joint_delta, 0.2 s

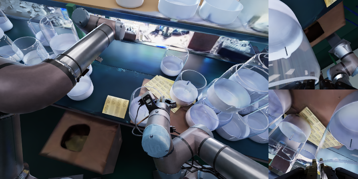R joints 113 -109 150 -174 -130 7, 352 -192 233, 74 -38 -56, 17 91 -39, 8. L joints 65 -52 59 -41 -84 -147, 509 247 227, -70 45 -55, -70 -60 40, 10. Camera 72 5 757, 55 -10 -83, -10 -99 5

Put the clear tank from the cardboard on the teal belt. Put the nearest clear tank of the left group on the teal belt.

R500500500500500500492 L476468554473552536490
